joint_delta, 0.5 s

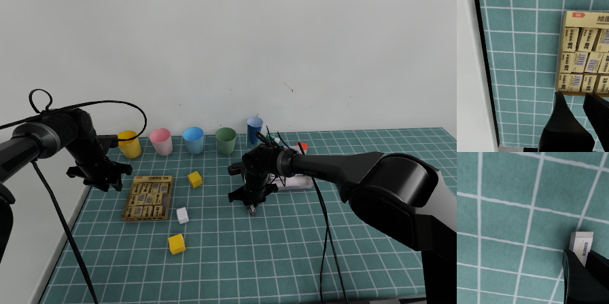R joints 39 126 -87 0 53 26, 328 -35 14, 0 1 -100, 21 -98 0, 14. L joints 8 100 -74 1 66 5, 336 352 122, 1 1 -100, 4 -100 -1, 28. Camera 25 49 603, 66 -3 -75, -3 -100 1

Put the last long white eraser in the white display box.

R496455513463515415493 L500500500500500500499
